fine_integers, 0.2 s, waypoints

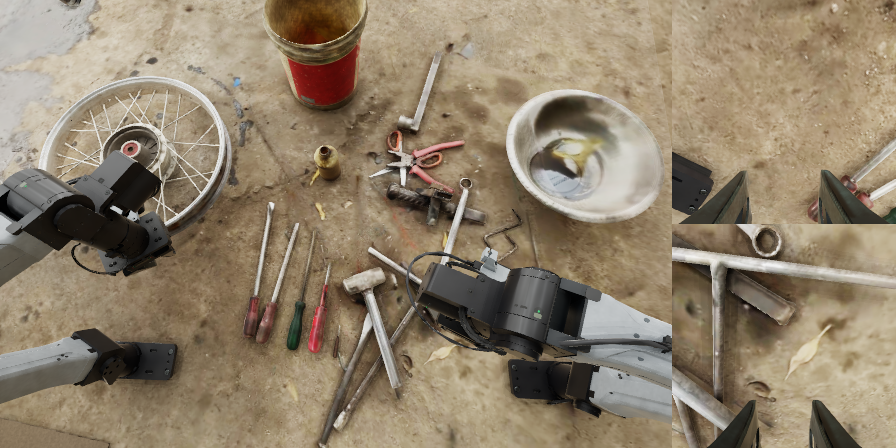R 98 -206 140, -1 -5 -100, -43 -90 5, 26. L 193 336 143, -2 0 -100, 57 -82 -1, 35. Camera 72 -3 722, 32 3 -95, 4 -100 -2
9816,-20574,13976,30154,-6795,-17,2647,19285,33643,14276,-29872,-9399,252,3529

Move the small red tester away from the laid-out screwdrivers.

9997,-20210,14247,30495,-6980,-65,2714,19283,33646,14276,-29879,-9400,277,3582
